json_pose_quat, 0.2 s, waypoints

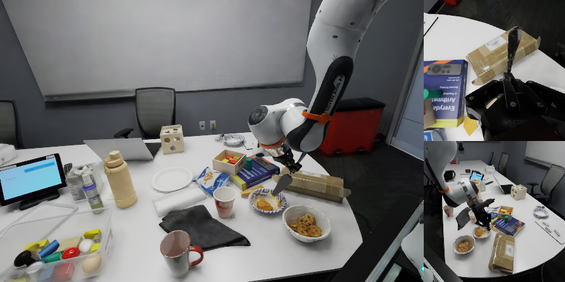R 436 -46 155, -1 -59 -80, -99 12 -7, 7. Camera 18 590 630, 77 -48 -42, -56 -83 -7
{"arm": {"position": [0.436, -0.046, 0.155], "rotation": [0.209, 0.623, -0.717, 0.232], "gripper": 0.007}}

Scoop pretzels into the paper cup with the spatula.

{"arm": {"position": [0.430, -0.042, 0.138], "rotation": [0.233, 0.630, -0.694, 0.260], "gripper": 0.000}}
